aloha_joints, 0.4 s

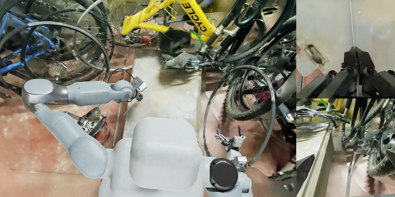R joints -146 70 60 133 36 16 -6, 252 -369 419, 95 0 -31, 0 -100 1, 101. L joints -27 -38 88 -118 -109 36 -33, 413 102 315, 28 -24 -93, -66 -75 0, 2. Camera -25 38 1526, 33 2 -94, 8 -100 1
[-0.480, -0.667, 1.536, -2.058, -1.904, 0.632, -0.578, 0.02, -2.540, 1.217, 1.049, 2.324, 0.633, 0.275, -0.111, 1.00]

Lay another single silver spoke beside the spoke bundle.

[-0.582, -0.429, 1.642, -1.892, -1.400, 0.716, 0.029, 0.00, -2.540, 1.217, 1.049, 2.324, 0.633, 0.275, -0.111, 1.00]
